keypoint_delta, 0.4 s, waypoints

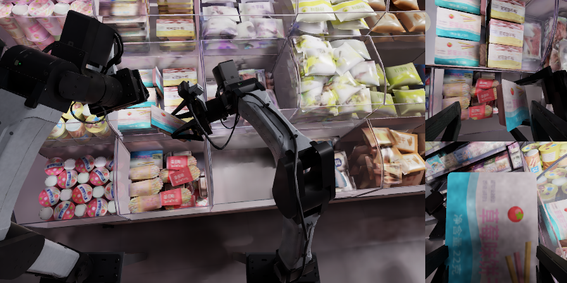R -60 590 297, -92 30 -27, -15 35 92, 74. L -153 485 311, 22 87 44, 93 -32 18, 67. Camera 971, 6 92 39, 100 -7 0

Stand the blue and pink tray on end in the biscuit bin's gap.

R487486507502473497493476481 L498489479514492500509504498
